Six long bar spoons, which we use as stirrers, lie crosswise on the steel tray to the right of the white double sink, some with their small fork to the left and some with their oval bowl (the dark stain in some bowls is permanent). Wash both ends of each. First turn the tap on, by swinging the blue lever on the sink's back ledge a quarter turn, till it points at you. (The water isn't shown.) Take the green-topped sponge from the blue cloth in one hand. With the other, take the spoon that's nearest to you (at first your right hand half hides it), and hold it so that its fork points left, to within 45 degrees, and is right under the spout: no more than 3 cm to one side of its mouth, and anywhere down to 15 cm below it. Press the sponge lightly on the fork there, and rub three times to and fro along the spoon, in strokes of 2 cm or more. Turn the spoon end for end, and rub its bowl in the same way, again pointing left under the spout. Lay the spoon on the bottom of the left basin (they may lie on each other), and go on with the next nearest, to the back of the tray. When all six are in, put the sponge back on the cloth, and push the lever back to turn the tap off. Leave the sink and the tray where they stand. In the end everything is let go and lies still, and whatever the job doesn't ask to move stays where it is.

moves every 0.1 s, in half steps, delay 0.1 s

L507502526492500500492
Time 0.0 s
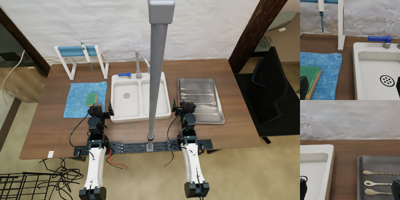C562 R549701362497510599600500503095 L421704353496514599600493505096

L511504551482500497493
L523498597470500494481
L525456631476498495484
L528424662484496493477
L527422672484494491484
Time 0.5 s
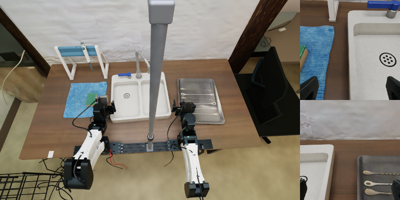C562 R549701362497510599600500503095 L426715366499548588600493504070

L530438666478494491477
L532466656464496490484
L533496644452498492477
L533514632444500491485
L538524624438502491477
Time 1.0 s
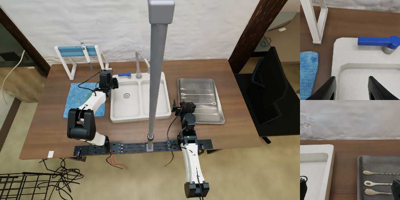C562 R549701362497510599600500503095 L432705403500563577599490508032

L542528616434504491484
L543544598436504491486
L540560576438504491493
L532586538448504493500
L525600515458502496500
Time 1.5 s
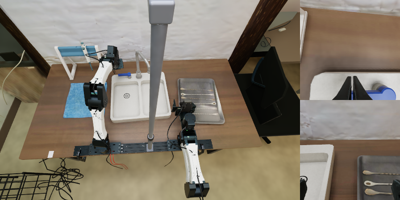C562 R549701362497510599600500503095 L438708436505582557599487510003

L517578485468502496500
L515540485482502497500
L513506487492502498500
L512492495
L510492497
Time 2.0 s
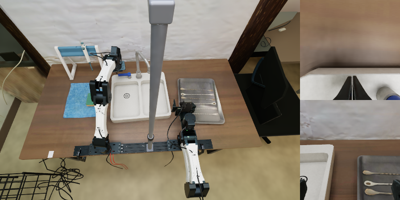C562 R549701362497510599600500503095 L439720436506590544599488511003

L510490499
L510490499
L510490499
L510490499
L510492499
L510492499
L510492499
L510492499
L510492499
L510492499
L510492499
L510492499
L510492499
L510492499
L510492499
L510490499
L508492500
L506490500
L506492500
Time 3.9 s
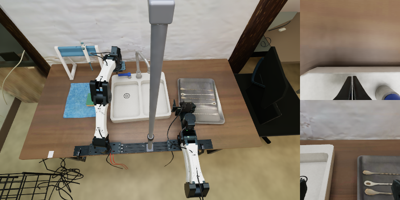C562 R549701362497510599600500503095 L440720435507590543599488511003

L506492500
L506494498
L506494500
L506512500
L506528500
L506544498
L506550496
L505526490
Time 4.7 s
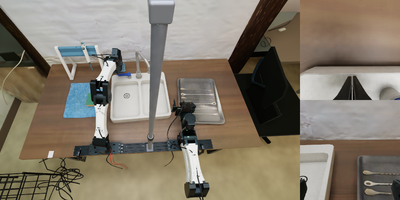C562 R549701362497510599600500503095 L440725435506591542599488511003

L503506478
L500498458
L499496450
L501498446
L501500438492500500500
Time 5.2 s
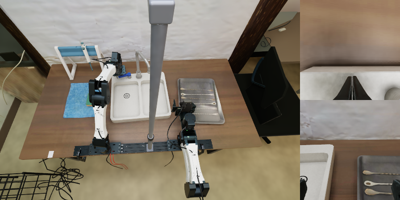C562 R549701362497510599600500503095 L440727433507588547599487511003

L508504426490500499500
L516506417490500501500
L533508412488502501500
L547510412488502501500
L558510425490502501500
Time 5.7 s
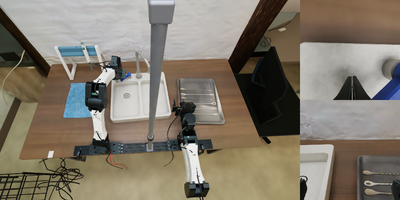C562 R549701362497510599600500503095 L441725422507588548598486511003

L563510433490500501500
L565510449490500499500
L562508461492500500500
L557504473494500500500
L555502481
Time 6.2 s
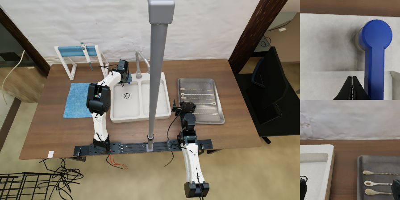C562 R549701362497510599600500503095 L452726415506589546599488511003

L549502482494500496500
L549502482494504494500
L535492486496508492500
L521482489500510494500
L491462488506510494500
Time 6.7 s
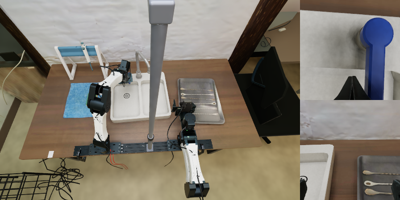C562 R549701362497510599600500503095 L452726414501589546598491515002

L461442488512510497500
L425430472520510499508
L396422467528506503508
L381434444534504508520
L385448430536506510516
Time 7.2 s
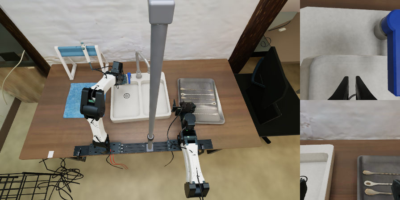C562 R549701362497510599600500503095 L441720407504586550599489512013

L392460418536510510523
L396462421538510510516
L396460425542510510523
L398460425541512512516
L398460425541514512523
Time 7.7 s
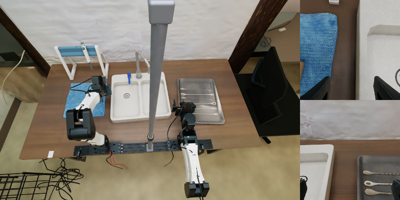C562 R549701362497510599600500503095 L417718386499578563599491512051

L400460423541516512516
L406472423539518514522
L414482425537522514515
L435512447533524514516
L452536463529526514509
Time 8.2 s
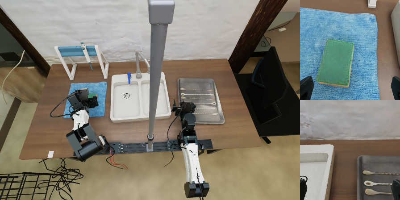C562 R549701362497510599600500503095 L392717367494564576599492514087

L478556493525526513507
L491566512521522511500
L497558528521516513500
L492548536521512515500
L490516532521508517500
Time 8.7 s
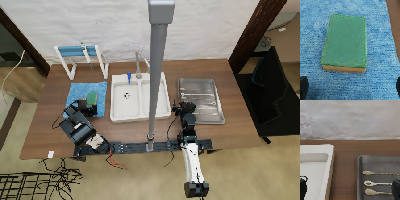C562 R549701362497510599600500503095 L388736363501561580599489506095

L489488525519506517500
L493470520517506515500
L499474514511506511500
L504484508508506506500
L506486506508506504500
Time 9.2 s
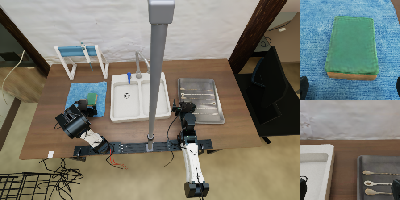C562 R549701362497510599600500503095 L386738365499556583600494506095

L506486506508506504500
L506488506506506504500
L508490504506506504500
L508490504506506504500
L508490504506506504500
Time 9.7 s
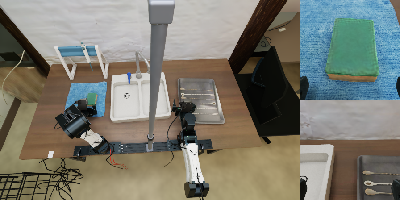C562 R549701362497510599600500503095 L385737366498555583600495505095

L508490504504506502500
L508492502504506502500
L508492502504506502500
L508492502504506502500
L508492502504506502500
L508492502504506502500
L508492502504504502500
L506494502
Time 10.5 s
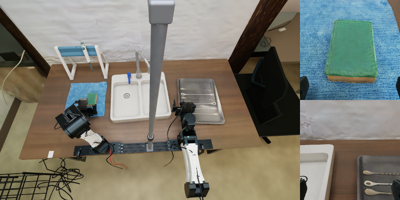C562 R549701362497510599600500503095 L386737366499555584600495504095

L504494502
L502494502
L502494502
L502494502
L502494502
L502494502
L502500508
L499508516502504502500
L496520530
L492534540500504498500
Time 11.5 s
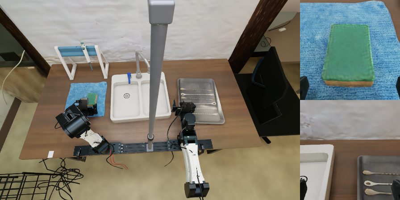C562 R549701362497510599600500503095 L387737367500554584600496502095

L487528549
L483518551504500502500
L483510549
L482510545502494504500
L480510531500492502500
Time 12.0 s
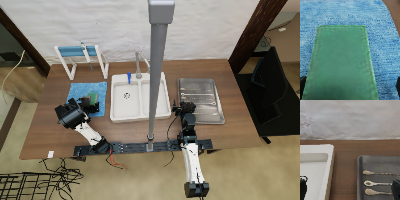C562 R549701362497510599600500503095 L388742375506553584600496496095

L481508517498492502500
L480508507498492500500
L482508505498492500500
L484508505498492500500
L484508505498492500500
L484510503496492500500
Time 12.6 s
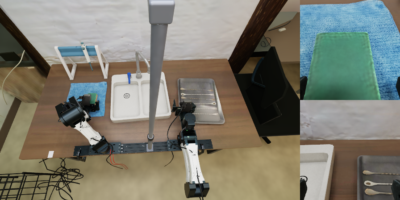C562 R549701362497510599600500503095 L387742378505552585600497496095

L484510503496492500500
L484510503496492498500
L486510503496492498500
L486510503496492498500
L486510503496494500500
L486510503496494500500
L486510503496494500500
L486510503496494500500
L486510503496494500500
L486510503496494500500
L488510501496494498500
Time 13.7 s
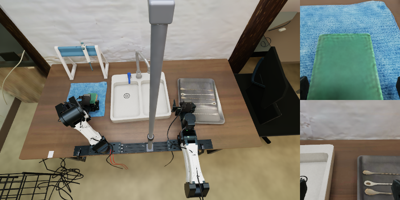C562 R549701362497510599600500503095 L386742378504552585600497497095

L494512498496494498500
L496508496
L498506498
L500506498
L500504498
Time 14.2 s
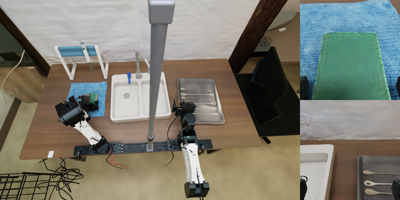C562 R549701362497510599600500503095 L385743379502553585600498499095

L500504498
L500504498
L500506498500500498460
L502508498500500498460
L500488498500500498460
L500468498500500498460
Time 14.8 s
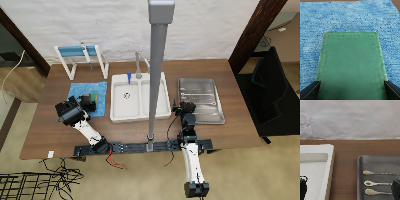C562 R549701362497510599600500503095 L385743379502554584600497499058

L500426496500500498460
L500388496502502498460
R512502503490510499500 L501356490502504498460
R524504505480522501500 L507352480498508494490
R546504510464542504489 L526366469493512488490
